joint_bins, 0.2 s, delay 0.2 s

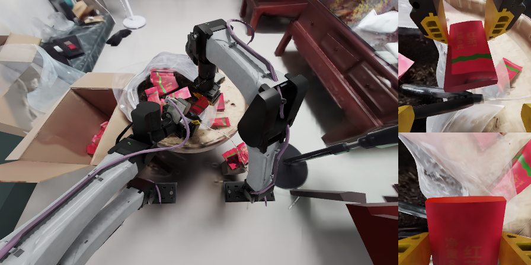R joints 27 123 123 -89 3 64, 372 -27 586, 3 -3 -100, -61 -80 1, 52. L joints -20 56 26 3 19 9, 284 50 591, 68 -59 -43, -65 -76 0, 89. Camera 33 12 990, 41 -2 -91, -2 -100 1

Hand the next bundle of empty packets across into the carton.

128 128 129 127 128 127 128 128 128 128 128 128 128 242
